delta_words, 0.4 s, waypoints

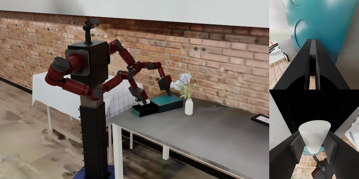R 68 764 1807, 39 87 30, -61 0 79, 32. L 297 766 1989, 30 79 -54, -39 62 69, 0. Camera 856, 0 34 94, 100 0 0

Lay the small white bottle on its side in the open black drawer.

R right 3 down 20 away 2 close 11 L right 0 tipaway 0
